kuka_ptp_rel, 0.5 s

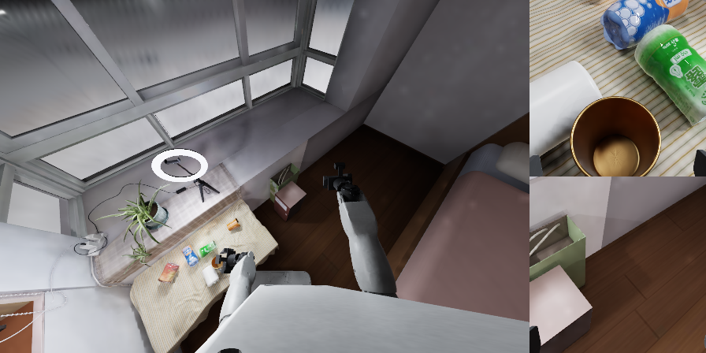R joints 5 -8 -1 101 1 -43 1, 603 -291 487, 80 -8 -60, 0 -99 14, 89. L joints -14 -5 3 -57 41 -38 -58, 229 358 135, -1 82 -57, 100 2 1, 83. Torso joints -154. Base. Camera 160 62 1169, 55 2 -83, 0 -100 -3

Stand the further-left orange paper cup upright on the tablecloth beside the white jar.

END
